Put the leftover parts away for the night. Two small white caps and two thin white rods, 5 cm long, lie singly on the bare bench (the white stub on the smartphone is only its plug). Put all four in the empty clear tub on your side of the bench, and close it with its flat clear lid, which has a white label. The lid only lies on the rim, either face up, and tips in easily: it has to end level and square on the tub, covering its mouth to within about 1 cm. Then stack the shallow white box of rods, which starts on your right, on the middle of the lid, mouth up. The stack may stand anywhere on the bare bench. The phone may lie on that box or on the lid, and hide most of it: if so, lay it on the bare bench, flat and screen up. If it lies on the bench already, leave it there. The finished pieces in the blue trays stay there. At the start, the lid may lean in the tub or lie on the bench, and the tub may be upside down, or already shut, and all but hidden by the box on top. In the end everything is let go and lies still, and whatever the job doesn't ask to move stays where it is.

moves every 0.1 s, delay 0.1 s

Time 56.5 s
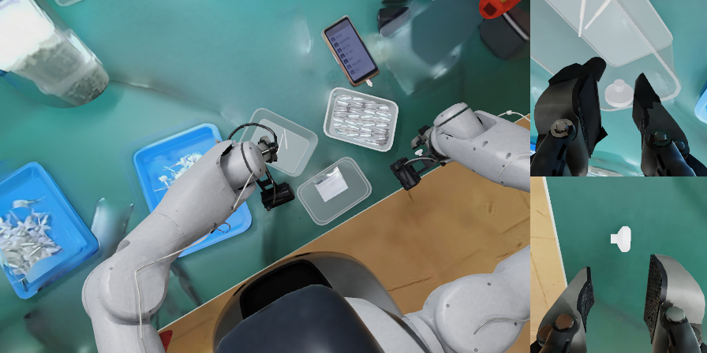C586 R597829288504600499444503583035e638713246 L497818285523593529413533463017e449712218

L506499513501496498490e504511500
L504501510501497498490e503512499
L505503508501498498490
L503503507501498499490
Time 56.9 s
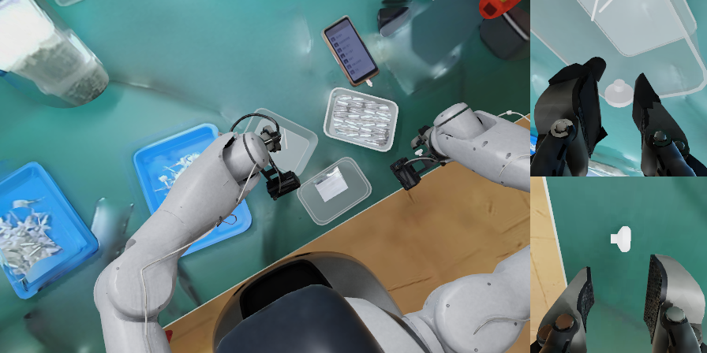C586 R597829288504600499444503583035e638713246 L499818290524592531416536460017e452715218

L503503506
L503503507500498499490
L503503506
L502502505501498499490
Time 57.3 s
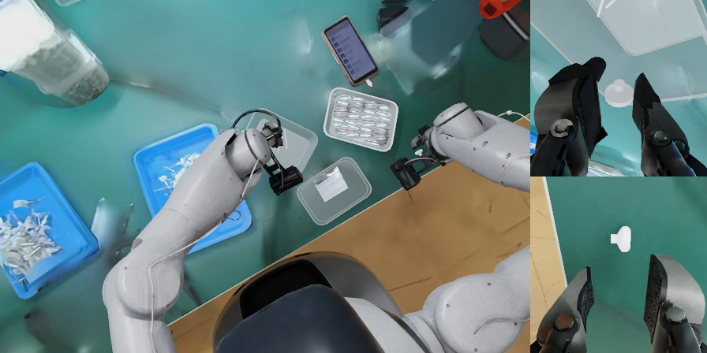C586 R597829288504600499444503583035e638713246 L500819292524592532417537458017e454717219

L501501502e499506498
hold
hold
hold
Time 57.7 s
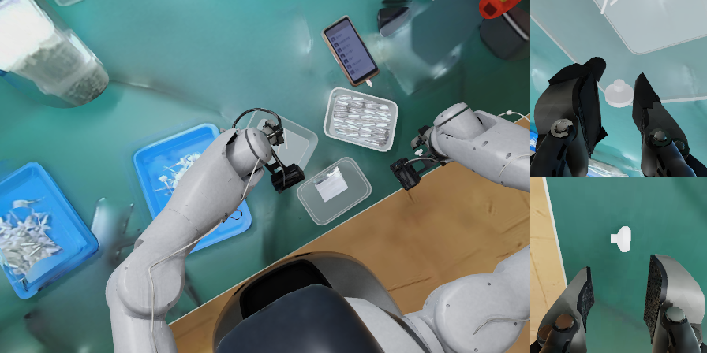C586 R597829288504600499444503583035e638713246 L501820293524591533418538457017e454719218

hold
L500502501498494498490
L500503502497488496490
L501503503496484494490
L502503503496483494490
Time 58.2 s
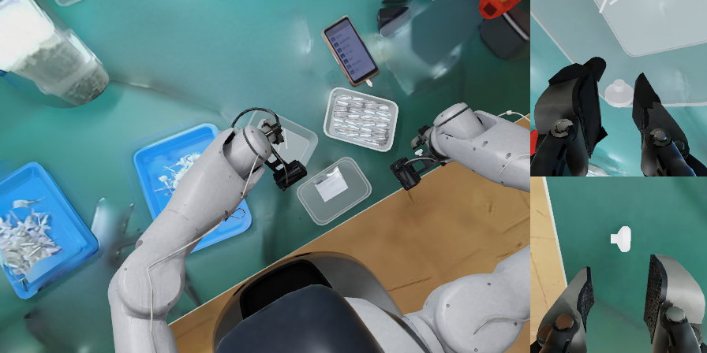C586 R597829288504600499444503583035e638713246 L501821293524591533426539445017e455722218

L500503504496482494490
L502503503496482493490
L502503503496482493490
L501504503496482494490
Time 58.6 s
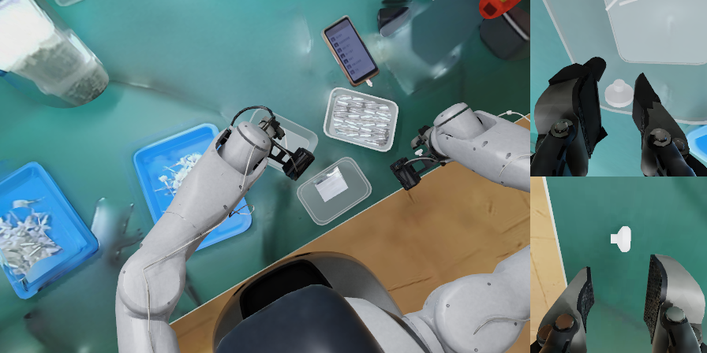C586 R597829288504600499444503583035e638713246 L503822293523591534447541426017e456727216

L501508503496483494490
L503512503496486494490
L504522503498492497490
L504530504
